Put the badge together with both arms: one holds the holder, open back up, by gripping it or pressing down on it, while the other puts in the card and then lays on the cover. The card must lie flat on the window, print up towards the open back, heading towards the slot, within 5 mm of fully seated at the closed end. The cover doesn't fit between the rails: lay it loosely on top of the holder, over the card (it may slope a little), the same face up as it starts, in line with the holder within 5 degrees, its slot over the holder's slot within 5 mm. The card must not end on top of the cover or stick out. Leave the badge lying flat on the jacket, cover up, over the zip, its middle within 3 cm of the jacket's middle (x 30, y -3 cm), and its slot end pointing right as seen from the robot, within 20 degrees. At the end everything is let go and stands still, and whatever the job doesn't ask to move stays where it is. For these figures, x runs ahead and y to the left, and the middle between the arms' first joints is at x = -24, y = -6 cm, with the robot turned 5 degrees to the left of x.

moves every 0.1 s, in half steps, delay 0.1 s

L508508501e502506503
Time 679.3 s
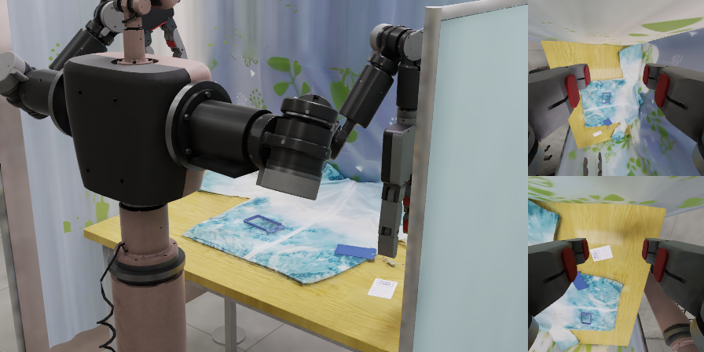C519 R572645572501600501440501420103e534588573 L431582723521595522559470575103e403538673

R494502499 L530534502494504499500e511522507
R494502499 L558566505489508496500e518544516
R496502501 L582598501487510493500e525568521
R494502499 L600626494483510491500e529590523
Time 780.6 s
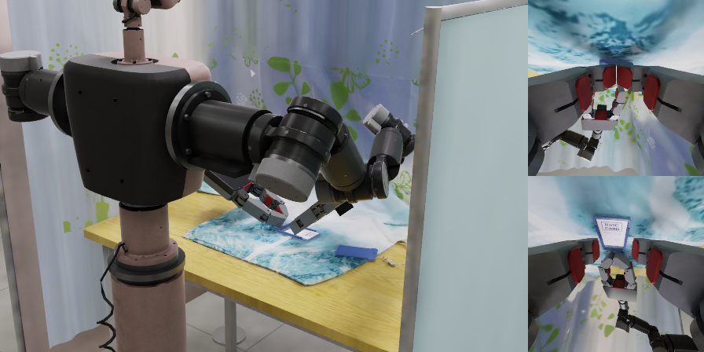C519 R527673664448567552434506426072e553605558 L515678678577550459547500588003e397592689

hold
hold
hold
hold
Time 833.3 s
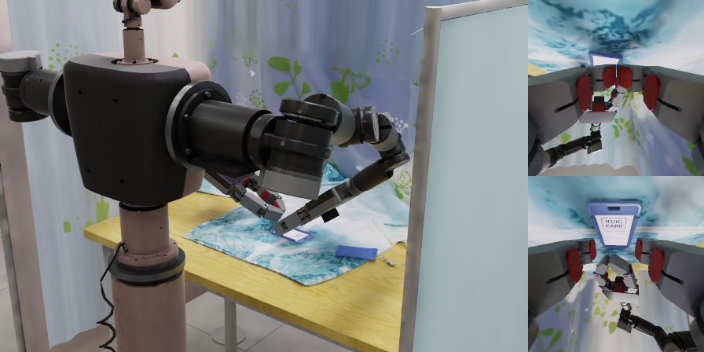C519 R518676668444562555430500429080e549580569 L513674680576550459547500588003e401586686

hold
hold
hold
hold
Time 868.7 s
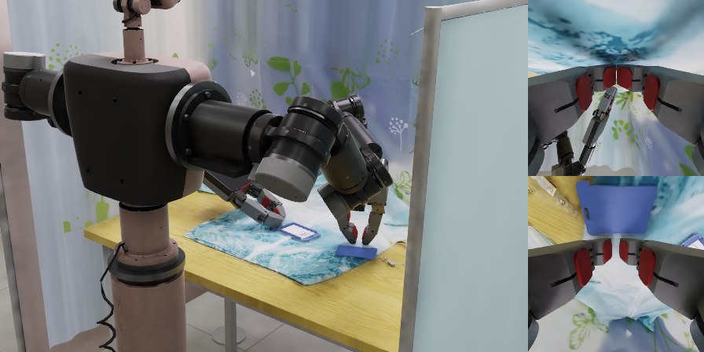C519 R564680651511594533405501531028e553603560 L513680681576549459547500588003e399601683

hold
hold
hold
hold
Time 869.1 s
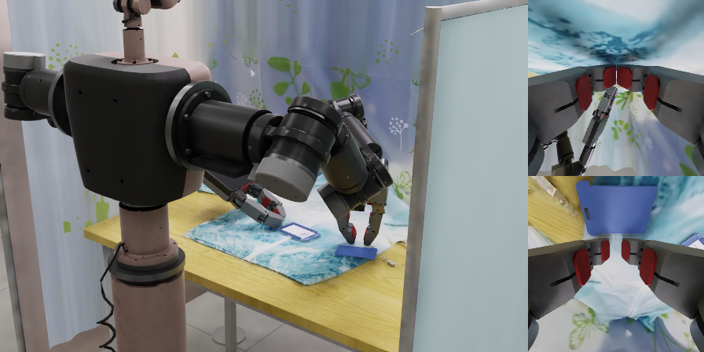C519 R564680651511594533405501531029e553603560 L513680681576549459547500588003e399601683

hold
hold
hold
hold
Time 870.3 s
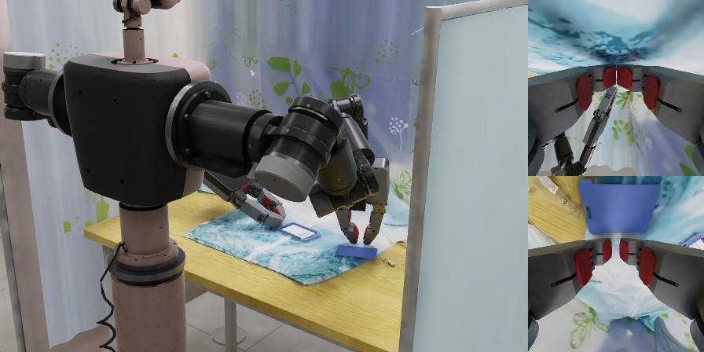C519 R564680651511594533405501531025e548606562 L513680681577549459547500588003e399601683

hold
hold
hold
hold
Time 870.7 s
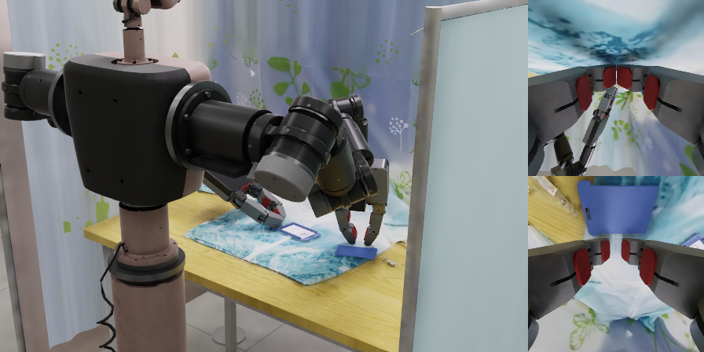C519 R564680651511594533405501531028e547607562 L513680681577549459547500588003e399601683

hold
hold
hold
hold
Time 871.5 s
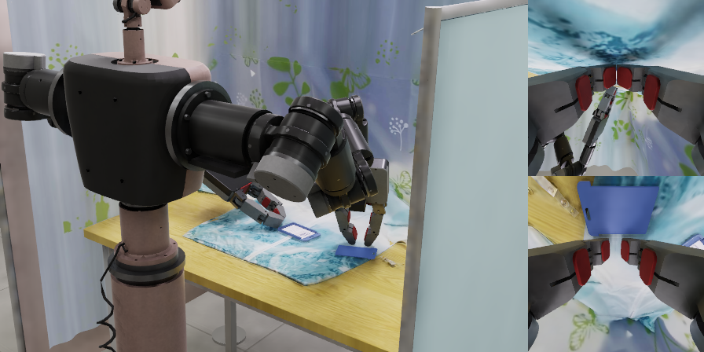C519 R564680650511594533405501531024e547607562 L513680681577549459547500588003e399601683

R500502500
R500502500
R500504500
hold
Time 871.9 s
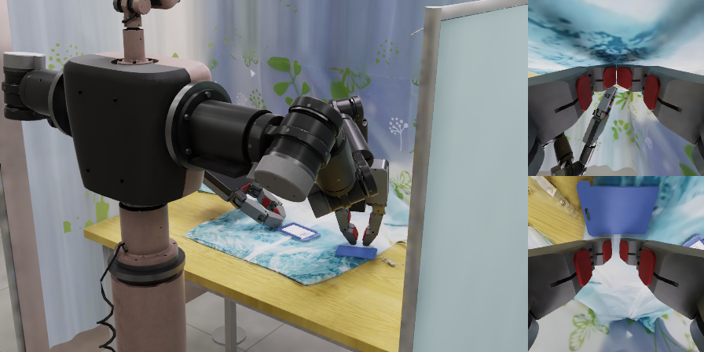C519 R564680651511594533405501531024e547607562 L513680681577549459547500588003e399601683

hold
R500502500
hold
R500502500500500500505
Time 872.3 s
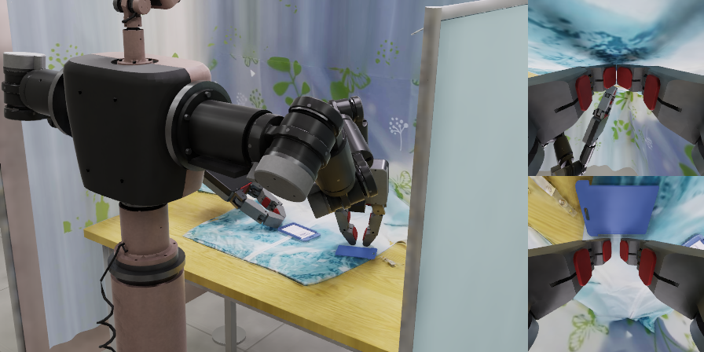C519 R564680651511594533405500531026e547607562 L513680681577549459547500588003e399601683

R500502500
R499504498
hold
hold
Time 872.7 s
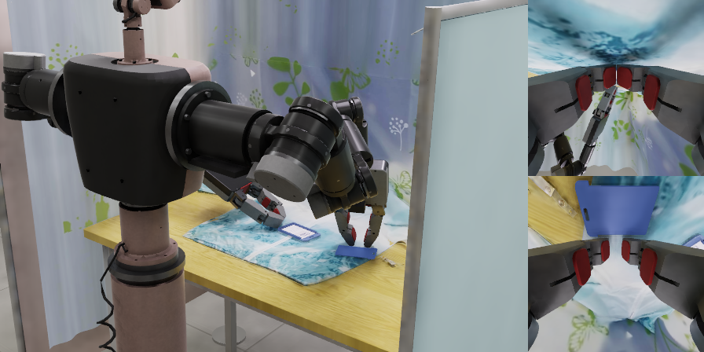C519 R564681651511594533405501531027e547607561 L513680681577549459547500588003e399601683

R500502500
hold
R500502500
R500504500
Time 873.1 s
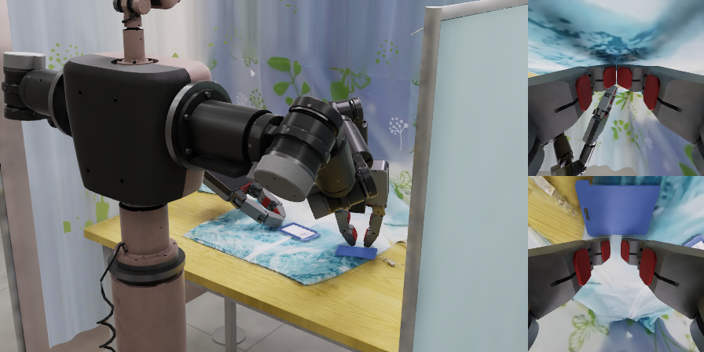C519 R564681651511594533405501531026e547607561 L513680681577549459547500588003e399601683

hold
hold
R500502500
R500500500
hold
R500498500
R499498498
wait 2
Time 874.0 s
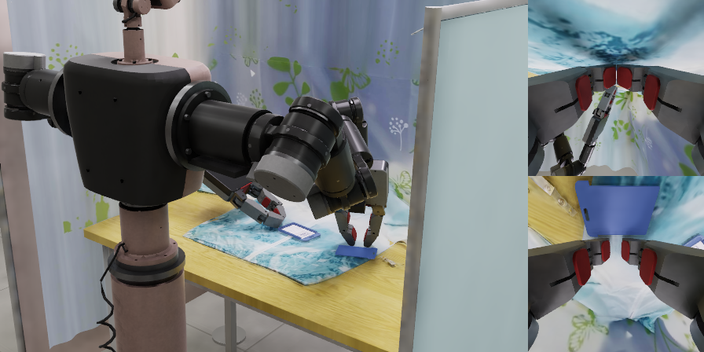C519 R564681651511594533405501531026e547608561 L513680681577549459547500588003e399601682

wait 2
R499498496
R497500490
R496502485
R496502485
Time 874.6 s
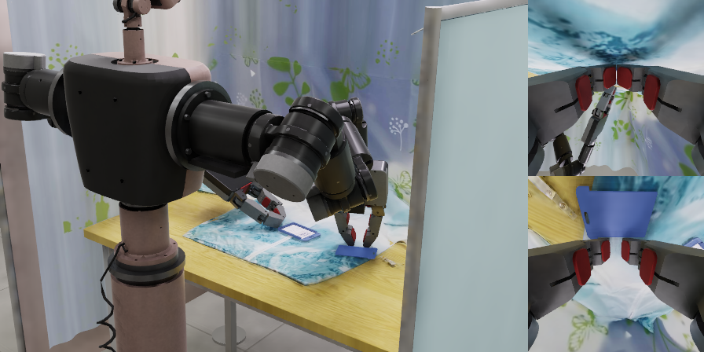C519 R563681649511594533405500530026e547609560 L513680681577549459547500588003e399601682

R496500485
R497500490
R498502491
R498500491
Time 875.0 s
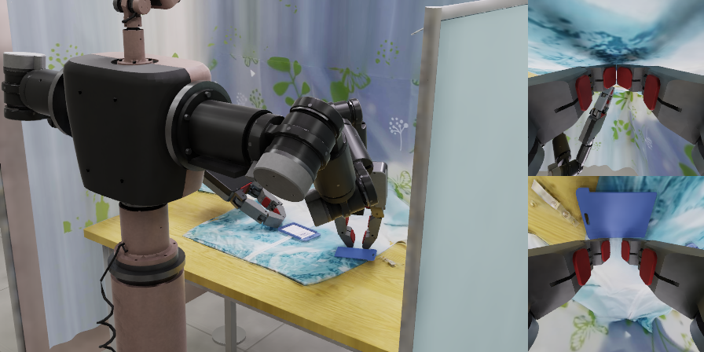C519 R562681647511594533405500530026e547611559 L513680681577549459547500588003e399601682

R497500490
R498500491
R498502491
R499502493
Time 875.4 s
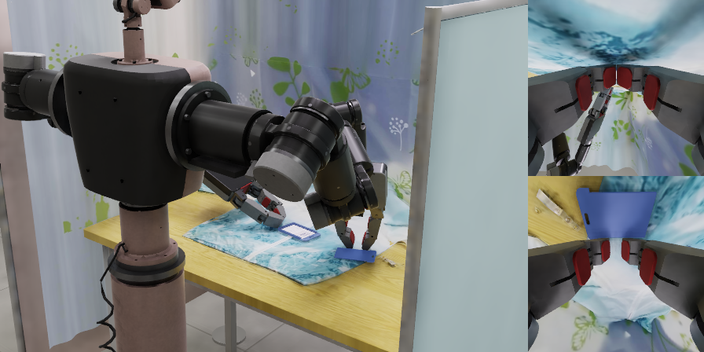C519 R562681645511594533405500530026e547612558 L513680681577549459547500588003e399601682

R498502494
R499500496
R499500496
R499500496
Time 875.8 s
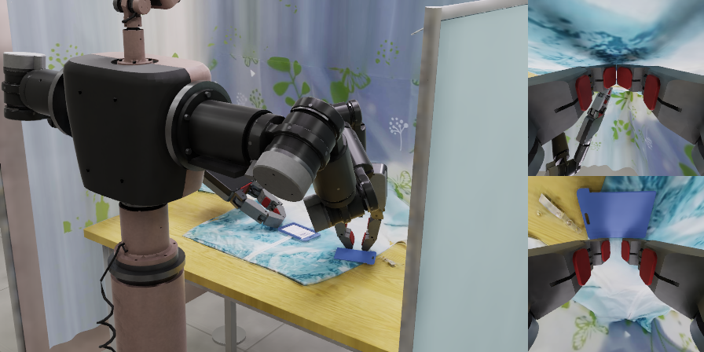C519 R562681644511594534405500530026e547613557 L513680681577549459547500588003e399601682

R498500494
R498500494
R499502496
R501502494
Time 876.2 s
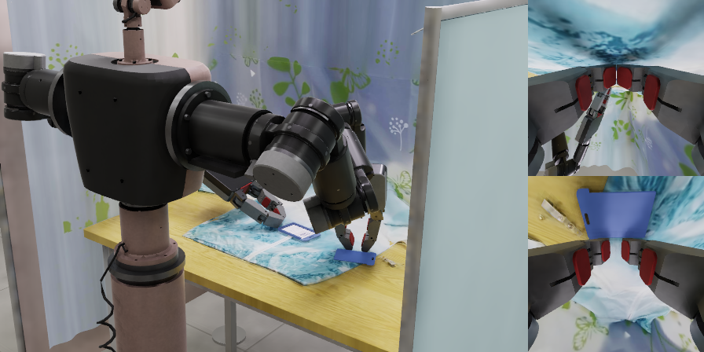C519 R561681643511594533405500530026e547614556 L513680681577549459547500588003e399601682

R499500493
R499500496
R498500497
R499500496
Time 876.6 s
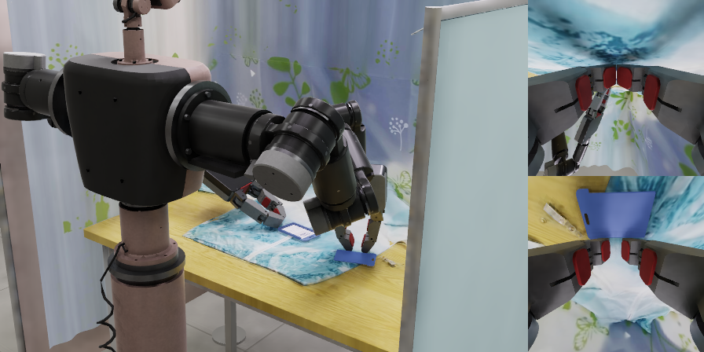C519 R561681642511594533405500530026e547615556 L513680681577549459547500588003e399601682

R499502496
hold
hold
hold
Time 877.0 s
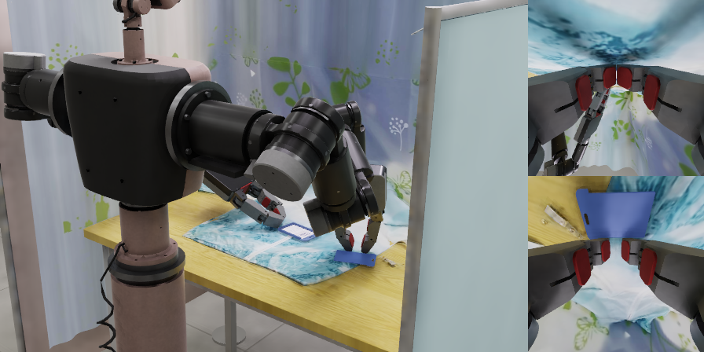C519 R561681641511594533405500530026e547615555 L513680681577549459547500588003e399601682

hold
R497500490
R495500481
R493502475
R493500475
R496502485
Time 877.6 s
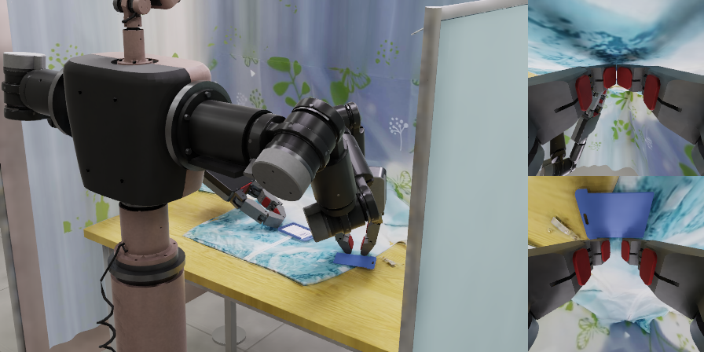C519 R560681637511594533405500531026e547617553 L513680681577549459547500588003e399601682

R497502487
R495500481
R495500484
R494502487
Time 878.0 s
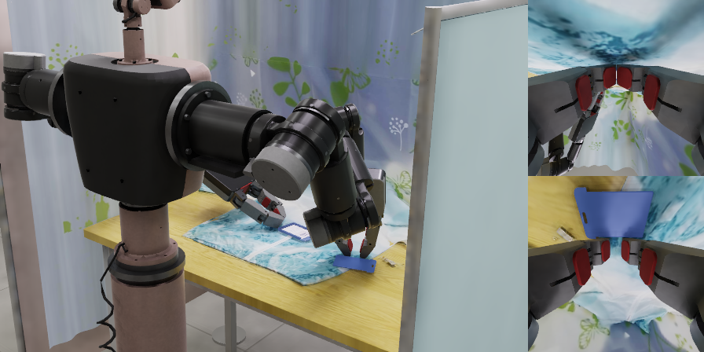C519 R559681634511594533405500531026e547620551 L513680681577549459547500588003e399601682

R496502485
R496500485
R498500491
hold
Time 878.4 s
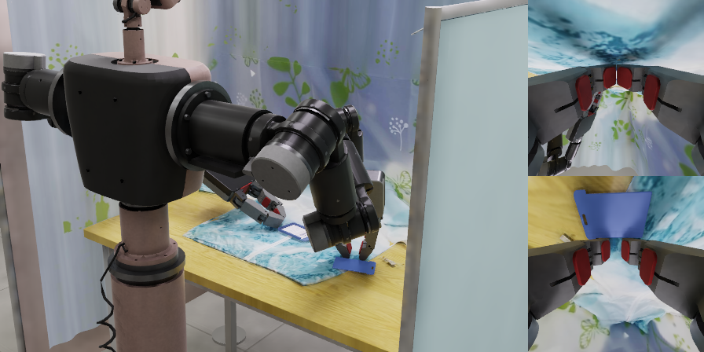C519 R558681631511594533405500530026e547621550 L513680681577549459547500588003e399601682

hold
R501492502
R501482504
R500470503
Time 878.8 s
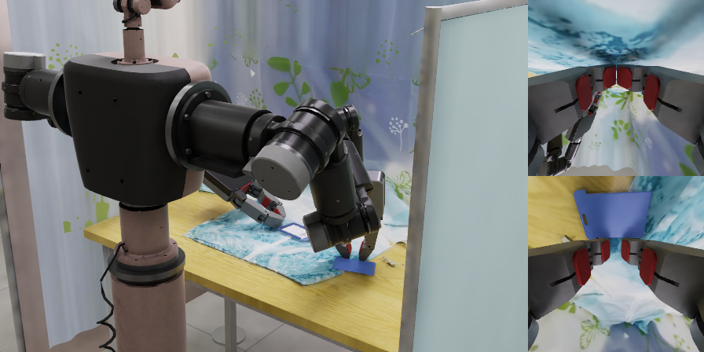C519 R558680631511594533405501530026e547621550 L513680681577549459547500588003e399601682

R500462503
R500476503
R500492503
hold
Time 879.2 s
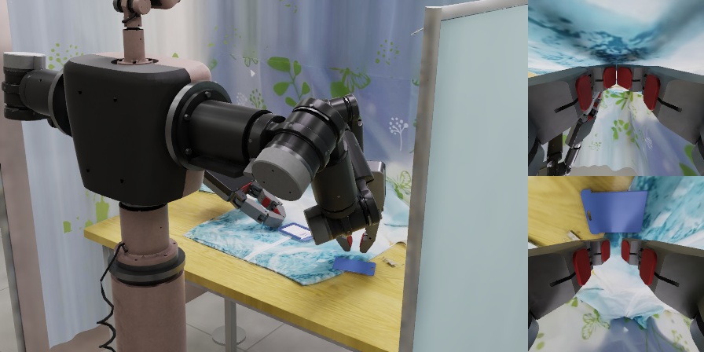C519 R558675631511594532405501530026e547618553 L513680681577549459547500588003e399601682

hold
R503500500e500500500
R508498501499498498500e500498500
R518496501499496496500e501496504
R527492502499494496500e501494504
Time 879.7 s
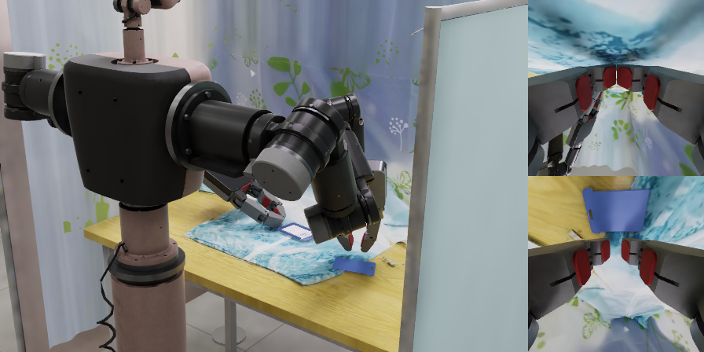C519 R560675631512594532404502529026e547617553 L513680681577549459547500588003e399601682

R534492501498494494500e502490506
R540490502497492492500e502488509
R546488499497490492500e500486510
R547488498495488494500e502484512
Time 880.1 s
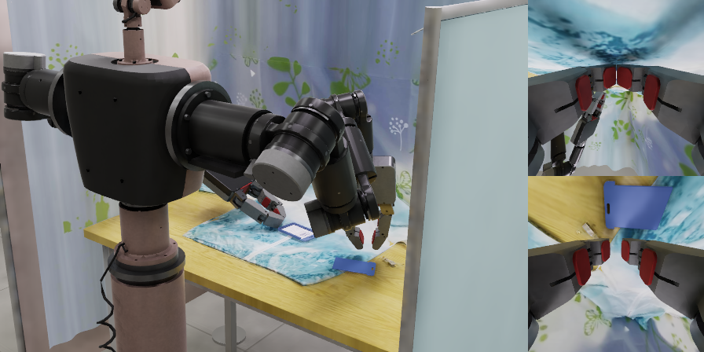C519 R567673631514594531403507523026e548616554 L513680681577549459547500588003e399601682

R547490495494486492500e503482513
R549488494494484492500e500482513
R548490490492482493500e501480514
R544492488491482495500e501478514
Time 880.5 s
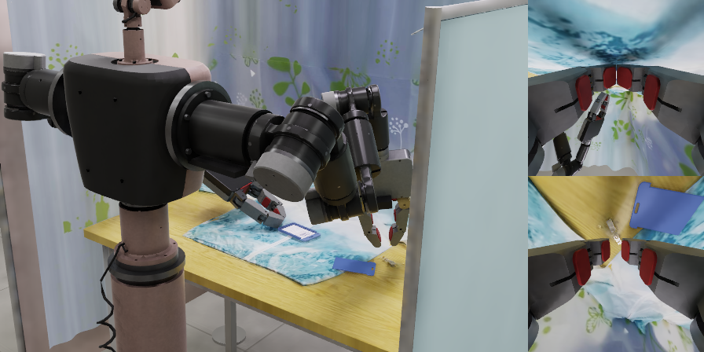C519 R578671630516595528402513511026e548612557 L513680681577549459547500588003e399601682

R538494487492480496500e500478516
R532496485490476497500e498478514
R526498482489474499500e497476515
R518500481490472500500e497476515
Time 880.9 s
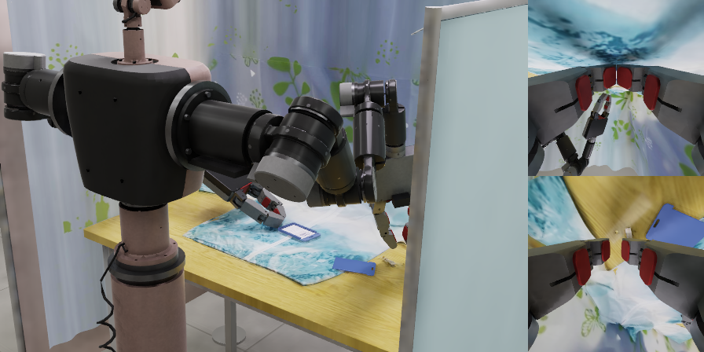C519 R586670626514596523402517492026e548607560 L513680681577549459547500588003e399601682

R509502483491470502500e496478514
R500506484492470503500e496476514
R492508483492468506500e496476514
R483508485493464508500e494474515
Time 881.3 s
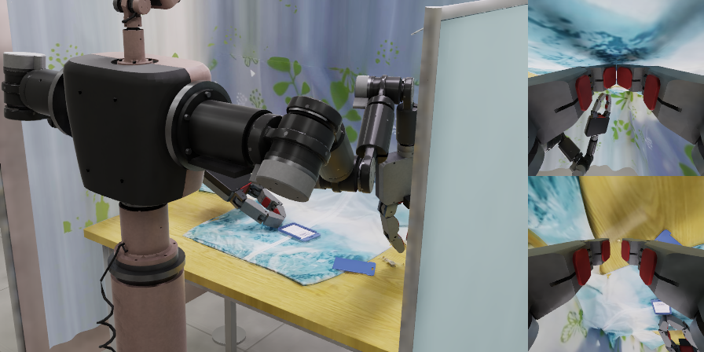C519 R587671622508598519406514469026e547603563 L513680681577549459547500588003e399601682

R477506487495464507500e493476513
R470508491496464508500e493476513
R465510492497462510500e494476512
R459508494497462510500e493476511
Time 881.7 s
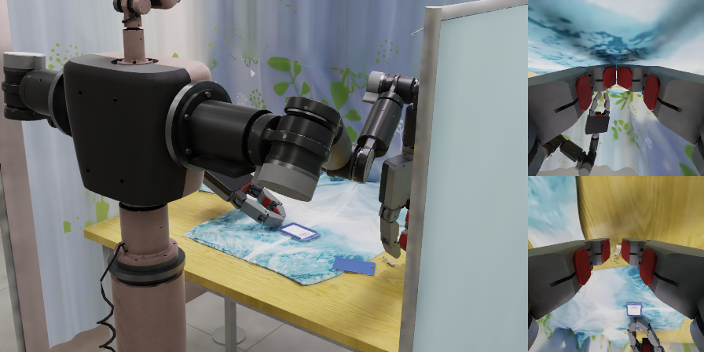C519 R582673619497599516418507443026e546598565 L513680681577549459547500588003e399601682

R458506495499464508500e492478512
R456504496500464510500e490480510
R455504498500466510500e493480508
R456502499502468509500e491484507
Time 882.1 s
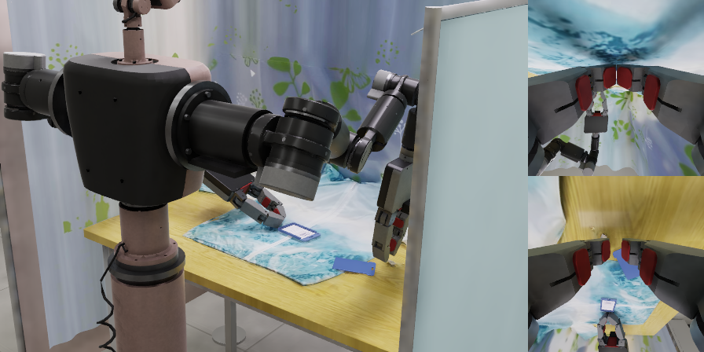C519 R573675618486598513437501422026e544593568 L513680681577549459547500588003e399601682

R459502500503470508500e491488507
R462500500503474508500e491488507
R466500499502478506500e494490505
R474498500504482505500e495492504
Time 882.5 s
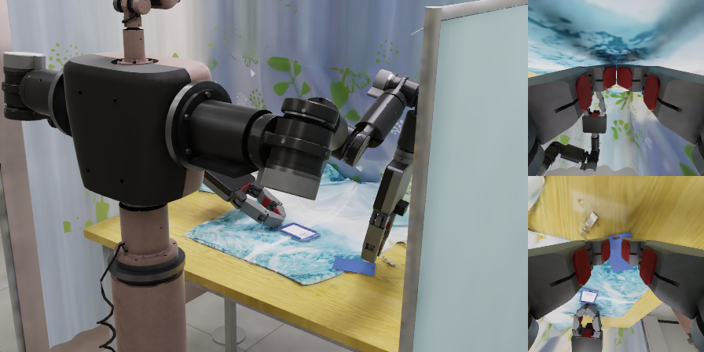C519 R565675618478597511455500411026e543590569 L513680681577549459547500588003e399601682

R483500501502488503500e495494504
R488500502501494502500e498496501
R496500501e500498500
hold
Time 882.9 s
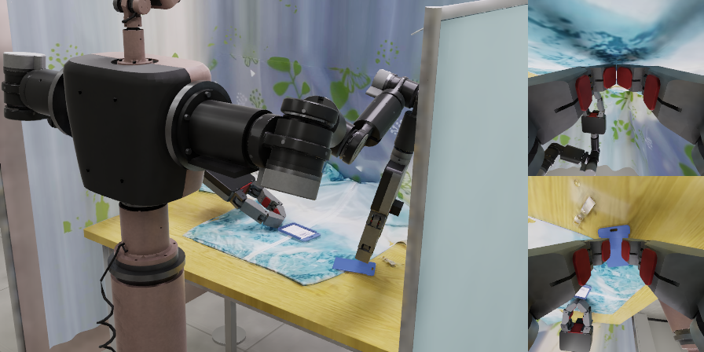C519 R561675618475596511462500408026e542589570 L513680681577549459547500588003e399601682

hold
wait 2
R502504499
R503508500
R503510500500498500500
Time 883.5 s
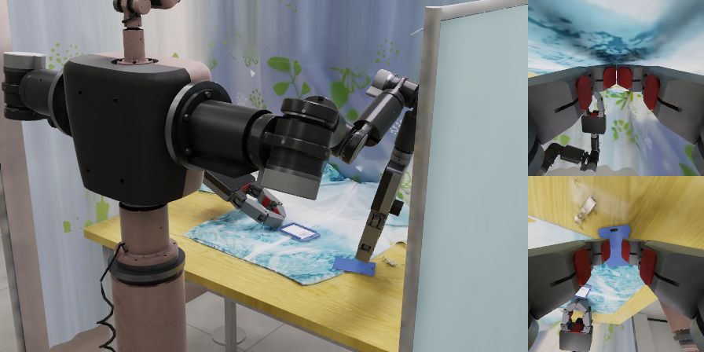C519 R562675618475596511462501407026e542589570 L513680681577549459547500588003e399601682

R503508500
R503506500
R503506500
R500506500
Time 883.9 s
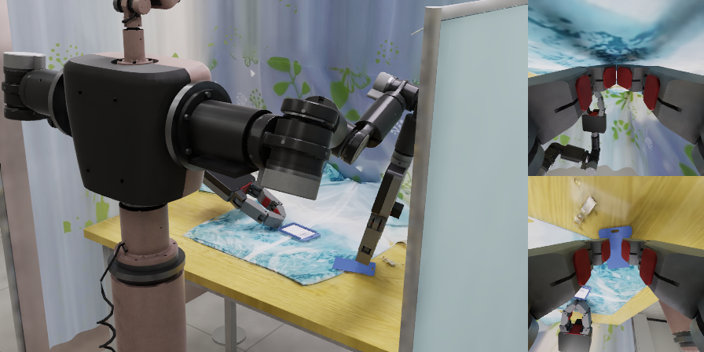C519 R562677618475596511463501407026e542589569 L513680681577549459547500588003e399601682

R500506500500498500500
R501506502
R502506499
R502506499
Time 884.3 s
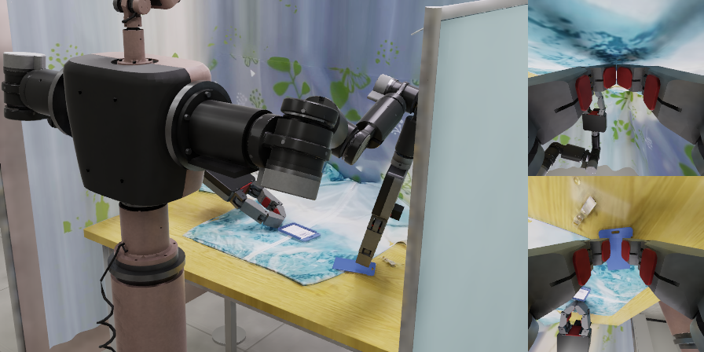C519 R562678618475596511464501407026e543589569 L513680681577549459547500588003e399601682

R503504500
R503504500
R500504500498498501500
R500504500e512502496
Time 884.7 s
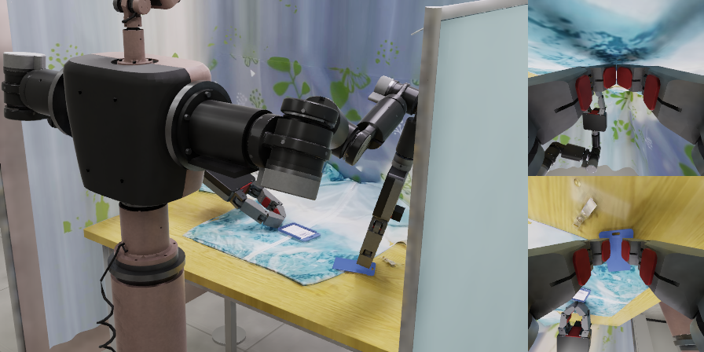C519 R562680618474596510464500407026e543589569 L513680681577549459547500588003e399601682

R504504499e508510494
R504506499
R502506499
hold
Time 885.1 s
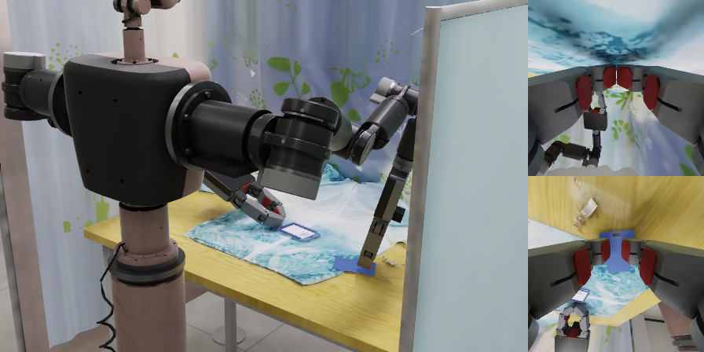C519 R563680619474596510465500406026e546589568 L513680681577549459547500588003e399601682

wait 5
R500502500
hold
R500502500
R500504500
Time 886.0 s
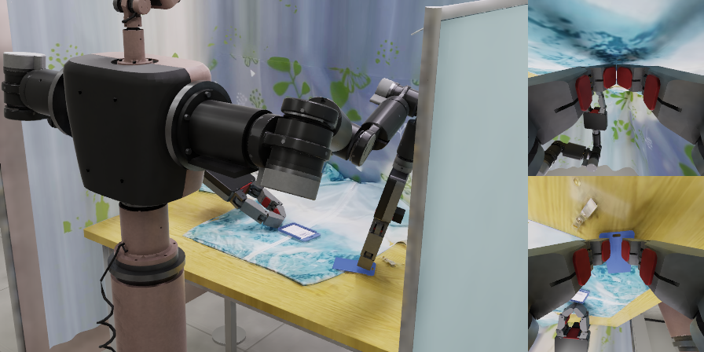C519 R563680619474596510465500406026e546589568 L513680681577549459547500588003e399601682

hold
R500502500
R500504500
hold
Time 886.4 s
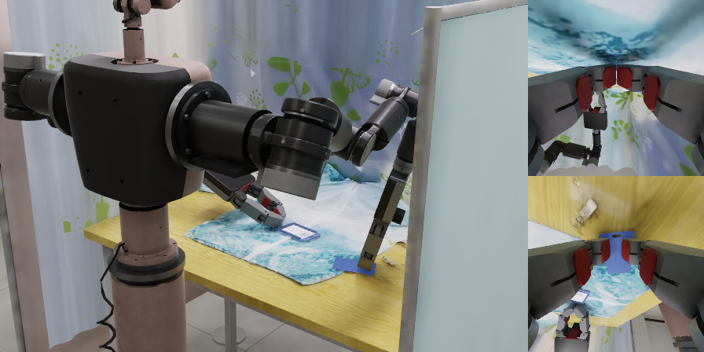C519 R563681619474596510465500406026e546590568 L513680681577549459547500588003e399601682

hold
R500504500
R500504500
R500500500
hold
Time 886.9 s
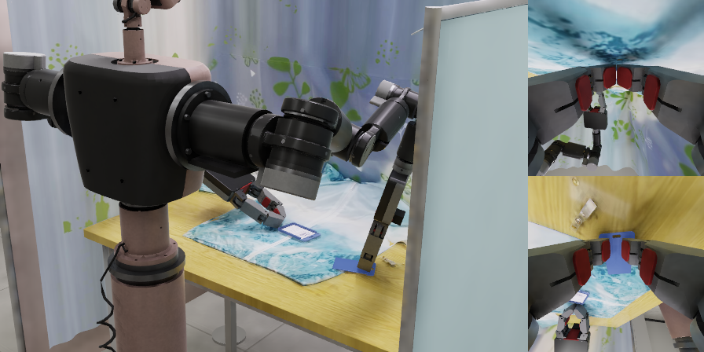C519 R563681619474596510465500406026e546590568 L513680681577549459547500588003e399601682

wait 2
R502502496500498500500
R505502491
R507500489500496500500
R505500491
R504502492500496500500
